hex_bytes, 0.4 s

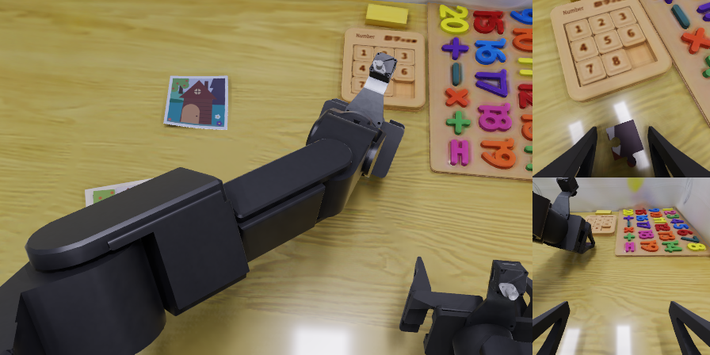R 218 682 262, 6 36 93, 100 3 -8, 100. L 134 746 486, 29 74 60, 90 0 -44, 50. Camera 760, 0 87 49, 100 0 0

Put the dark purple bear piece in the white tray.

80080080080080080000B7E780480C81681980FC4C
